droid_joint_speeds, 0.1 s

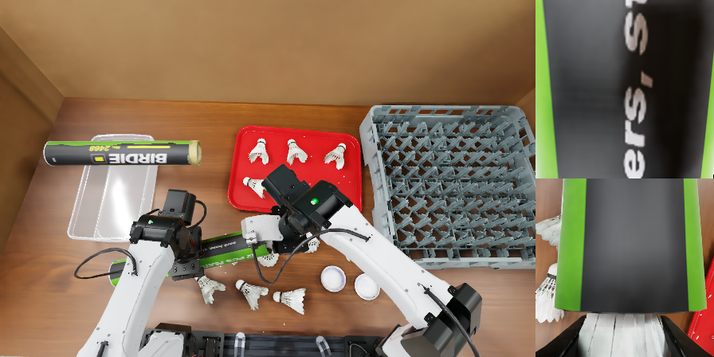R joints 43 102 93 -72 -14 -57, 235 29 187, -7 28 -96, 98 18 -2, 41. L joints -2 75 54 -69 3 -104, 200 228 123, -1 -5 -100, 98 19 -2, 67. Camera 75 54 891, 41 0 -91, 3 -100 1

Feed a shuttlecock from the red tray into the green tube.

[0.00, -0.01, 0.00, 0.00, 0.00, 0.00, 0.61, 0.00, 0.00, 0.00, 0.00, 0.00, 0.00, 0.72]
